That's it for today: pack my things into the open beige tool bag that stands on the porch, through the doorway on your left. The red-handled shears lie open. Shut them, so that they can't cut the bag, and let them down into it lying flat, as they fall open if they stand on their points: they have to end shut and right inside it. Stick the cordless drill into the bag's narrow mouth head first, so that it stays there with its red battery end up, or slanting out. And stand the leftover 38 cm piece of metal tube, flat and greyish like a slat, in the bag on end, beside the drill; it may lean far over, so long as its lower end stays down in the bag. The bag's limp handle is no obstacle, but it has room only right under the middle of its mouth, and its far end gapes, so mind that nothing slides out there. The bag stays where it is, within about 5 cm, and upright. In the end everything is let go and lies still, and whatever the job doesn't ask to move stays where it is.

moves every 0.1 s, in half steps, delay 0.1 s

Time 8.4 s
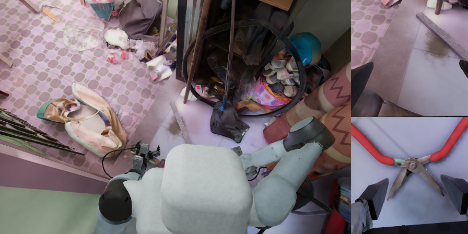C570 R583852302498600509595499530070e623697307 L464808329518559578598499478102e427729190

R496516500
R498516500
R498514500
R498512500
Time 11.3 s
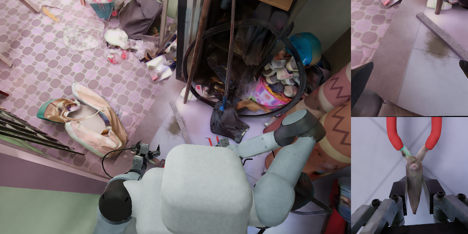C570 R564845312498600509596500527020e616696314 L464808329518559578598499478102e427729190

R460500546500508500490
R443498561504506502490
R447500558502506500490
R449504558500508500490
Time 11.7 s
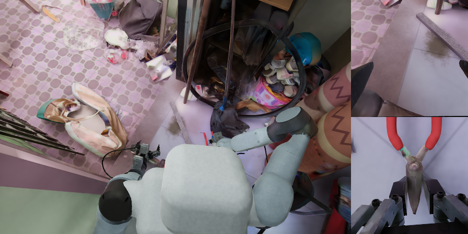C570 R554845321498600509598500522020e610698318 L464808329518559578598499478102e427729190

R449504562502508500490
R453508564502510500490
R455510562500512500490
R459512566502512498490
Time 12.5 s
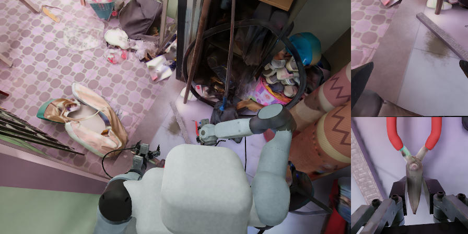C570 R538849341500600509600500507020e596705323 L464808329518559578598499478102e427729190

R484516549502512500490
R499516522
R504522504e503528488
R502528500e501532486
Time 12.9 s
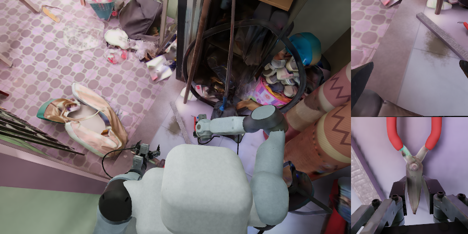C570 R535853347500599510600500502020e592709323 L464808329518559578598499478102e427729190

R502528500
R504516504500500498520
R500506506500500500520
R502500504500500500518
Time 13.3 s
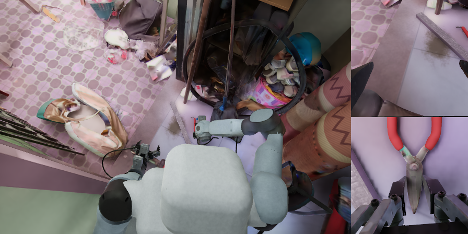C570 R535857347500600510600499502028e592714321 L464808329518559578598499478102e427729190

R504500502500500500506
R506500502
R506500502
R502500500
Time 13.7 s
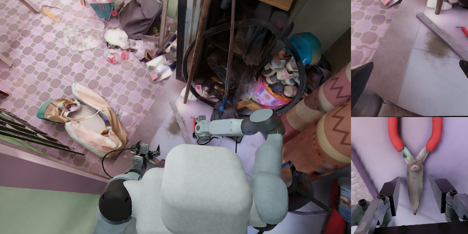C570 R535857347500600510600500502039e592713322 L464808329518559578598499478102e427729190

R502500502
R504454500500490500505
R506408498500480500506
R512390497502474500510
R521398487500470500507
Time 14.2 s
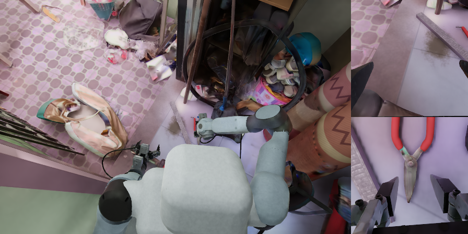C570 R537846347500600510599499511045e597705323 L464808329518559578598499478102e427729190

R545418476496468498514
R561430477496466498511
R567448475496468498518
R565460475496472498513
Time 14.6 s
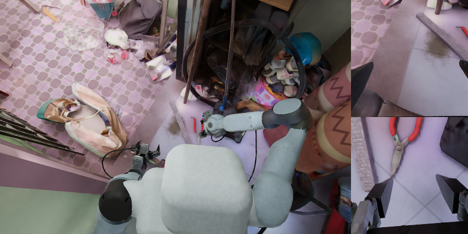C570 R547830343498600508594499534060e607689321 L464808329518559578598499478102e427729190

R559468475496476498508
R561470477496476498513
R561468477496476498511
R561468477498478496508
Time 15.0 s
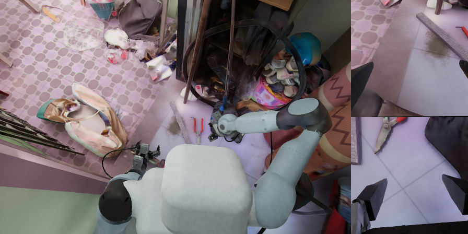C570 R559824339498600505586499552076e614679317 L464808329518559578598499478102e427729190

R561468477498476498512e506432490
R559468475496474498511e496426494
R563470483496476496508
R539482488498488498500
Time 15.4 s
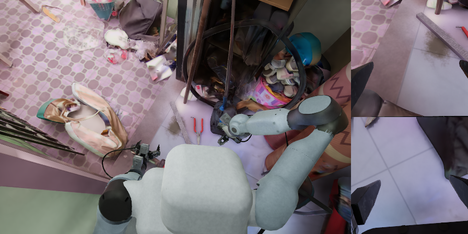C570 R571818334499600503575499566090e617667314 L464808329518559578598499478102e427729190

R533486489498492498511e486462501
R529484487498488498510e478456507
R532484491500486496508
R526488491498490498500
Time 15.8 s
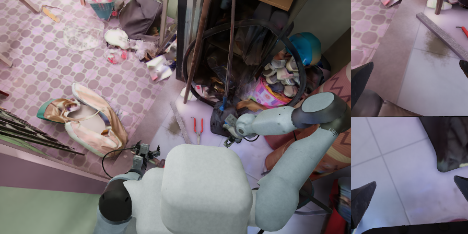C570 R578814332500600502569498572100e616660314 L464808329518559578598499478102e427729190

R518490491498494500500
R516492497500496500500e482474507
R512494495500496500500e475476511
R512494495500494498500
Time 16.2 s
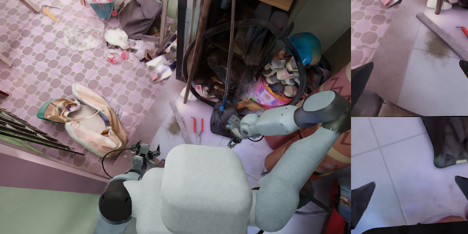C570 R581813331500600501566499576101e615656313 L464808329518559578598499478102e427729190

R512494495
R508494496498496500500
R508494496e488486503
R506496500e488490505
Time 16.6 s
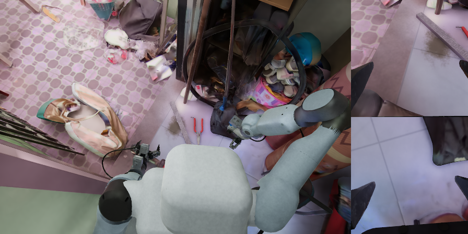C570 R583812330501600500563499577101e613654313 L464808329518559578598499478102e427729190

R504498500
hold
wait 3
L504504504500498498500e502506504
L517514515498494492500e505520514
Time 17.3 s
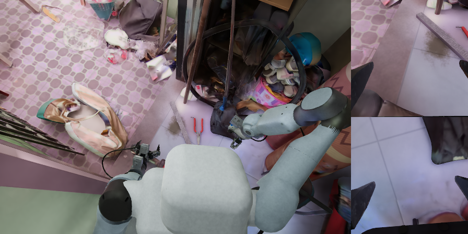C570 R584811330501600500563499578101e612652314 L464808329518559578598499478102e427730190

L541528528497486484500e511542531
L566542539493482478500e518560549
L594554544489482471500e523574567
L618562549485482469500e528584585
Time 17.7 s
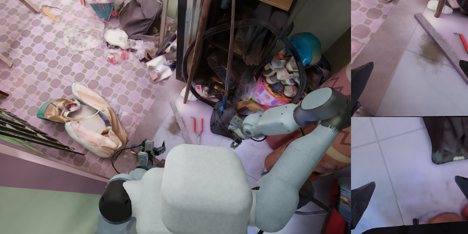C570 R584811330501600500563499578101e612652314 L473815335517560578598486490102e430739198

L644570547479486471500e531588604
L666572540475492475500e535586622
L679568530473500483500e538578636
L677562516470506491500e539566648
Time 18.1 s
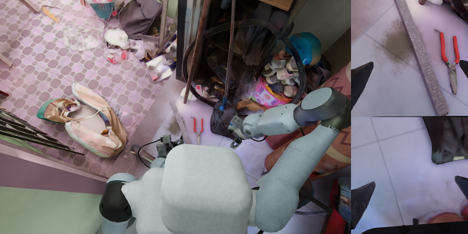C570 R584811330501600500563499578101e612652314 L501829343521569569594466505102e436755219

L664554505470512501500e539552656
L640550496471516511500e541536658
L606544495475518521500e539520656
L568538497481520529500e535506648
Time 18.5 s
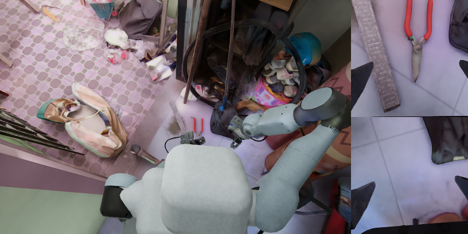C570 R584811330501600500563499578101e612652314 L531840342523583550595469506102e443764248

L536530506487520531500e532494632
L507522512491516532500e527486613
L489514518495512530500e522484593
L485508519497508524500e517484571
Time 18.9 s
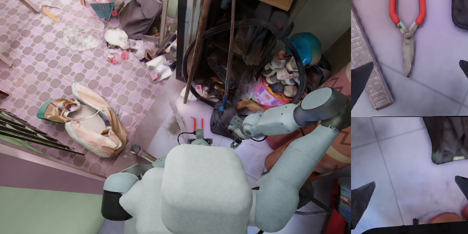C570 R584811330501600500563499578101e612652314 L537846342510592539600490498102e449764272

L489504514499506516500e512490543
L494502508500502506500e505496516
hold
hold
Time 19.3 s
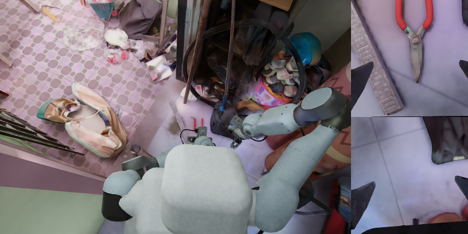C570 R584811330501600500563499578101e612652314 L535847344503593538600499495102e452762281

hold
hold
L501528512500498502460
L505554524502496502460
L499558526502498502460
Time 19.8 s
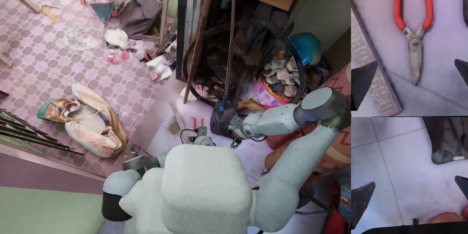C570 R584811330501600500563499578101e612652314 L536850346503593538600499496083e453762281

L493550520500500502479e513490531
L493526514500500502460e505490526
L498506510502500502460
L502500502500500500460
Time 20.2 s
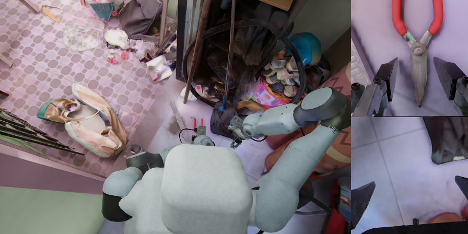C570 R584811330501600500563499578101e612652314 L535858349501593538600500497036e456760285

L502500498500500500474
L502500500500500500480
L502500500500500500480
L502500498500500500480
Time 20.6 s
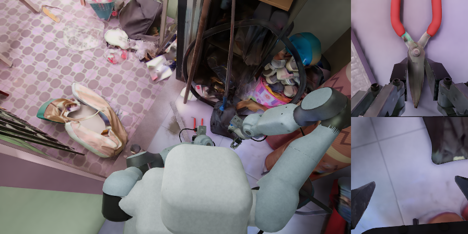C570 R584811330501600500563499578101e612652314 L535858349501593538600500497021e455760285

L500464498
L500430498
L488402499498516504490
L468394495496530510490e434476545
L452394502495534514490e425462561
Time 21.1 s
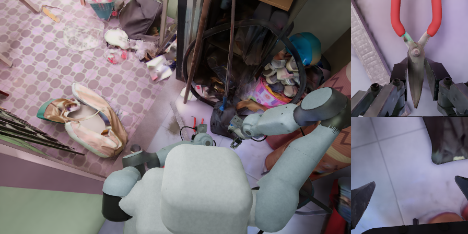C570 R584811330501600500563499578101e612652314 L532846346500594534599504490021e450759287

L456396504497536514490
L458404502497536512490
L454412500495536512490e437444563
L450418506495536512490e434420589
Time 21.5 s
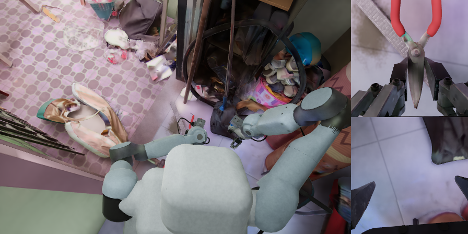C570 R584811330501600500563499578101e612652314 L520828344498596529593513465021e436751297

L447418514497538514490
L445426514495538514490
L443430513497538514490e454324622
L437436519497538514490e471300611
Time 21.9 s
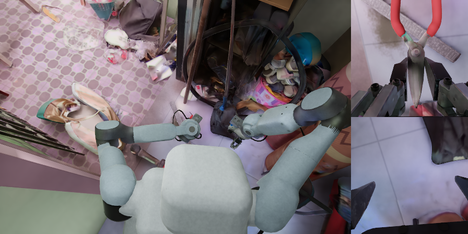C570 R584811330501600500563499578101e612652314 L510815343496597523579517441021e425729317

L435440517497540514490
L431444521497538514490
L431450517495538514490e534280548
L453468516500524510490e531360525
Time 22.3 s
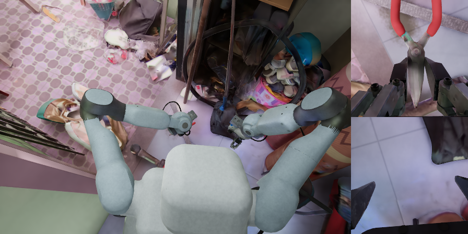C570 R584811330501600500563499578101e612652314 L498805344495598518559518421021e422692333

L475482519504508506490
L498496504
L502498500
hold
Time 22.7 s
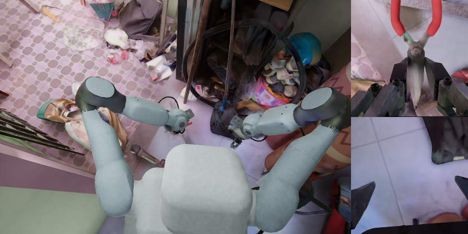C570 R584811330501600500563499578101e612652314 L493802346493598519553520418021e426674336

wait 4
L476484505498516506490
L452472508494530510490
L431466515493536512490e544358490
L425468517493536514490e539376482
L423470517493536514490
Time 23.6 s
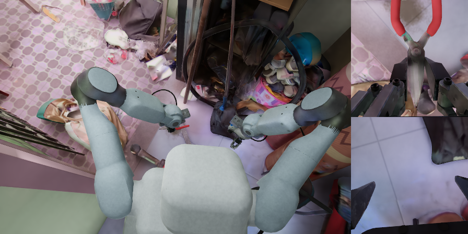C570 R584811330501600500563499578101e612652314 L485797347492598515533517407021e431657335

L427474515491534512490
L429480511491532512490e521432477
L431482513492534510490e543426478
L429482515491536512490
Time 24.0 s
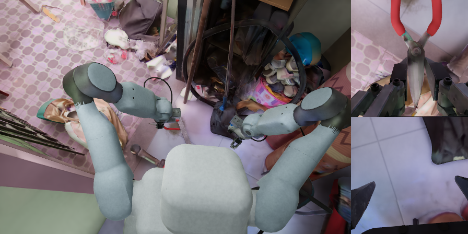C570 R584811330501600500563499578101e612652314 L473792349489599512506513401021e434642330

L425484517491534512490
L431488517492534510490e527462485
L431490517492534508490e521470487
L431492517492534510490
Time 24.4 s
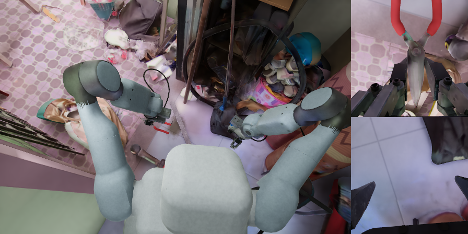C570 R584811330501600500563499578101e612652314 L460789352486599509477506403021e439633327

L431494517492534510490
L435496517490534508490e484496493
L431496517490534508490e472500493
L435498517492534506490
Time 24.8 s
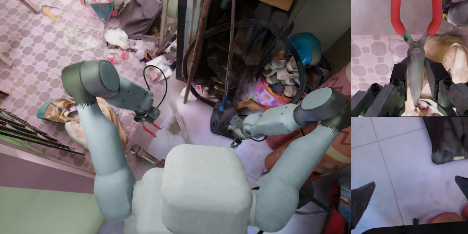C570 R584811330501600500563499578101e612652314 L447788355482598506452497413021e439630325

L437500515490534506490
L435502515490534508490
L435502517492534508490e472510499
L437504513490534508490e462514498
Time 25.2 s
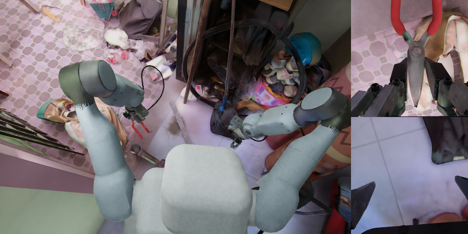C570 R584811330501600500563499578101e612652314 L435788358480598504430489429021e437630325

L441508511488532505490
L443508513490534506490
L439508513490534506490
L439510511488534505490e464518498
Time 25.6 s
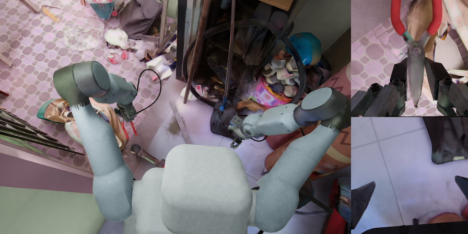C570 R584811330501600500563499578101e612652314 L424789361477597502415481452021e433633325

L439510513490534506490e454522496
L447512512490534504490
L452512510488534503490
L444512509488534503490e466522498
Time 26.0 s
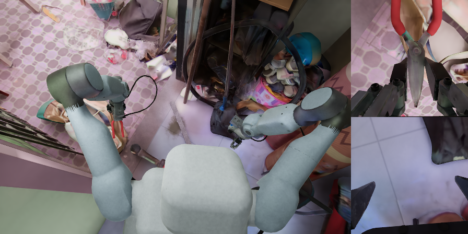C570 R584811330501600500563499578101e612652314 L414791364474597501406475478021e427636325

L444512509488534503490e456526494
L450514510490532504490
L455514512490534504490
L450514508488536503490
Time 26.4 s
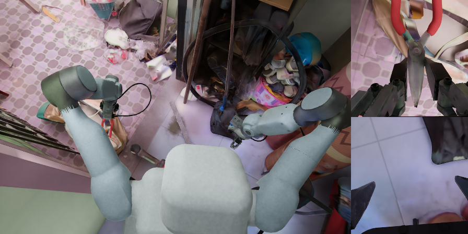C570 R584811330501600500563499578101e612652314 L404793366472596500404472507021e422640324

L448514506488534505490e476524501
L450514506488534505490e478524501
L458516508488534503490
L456514508488534503490
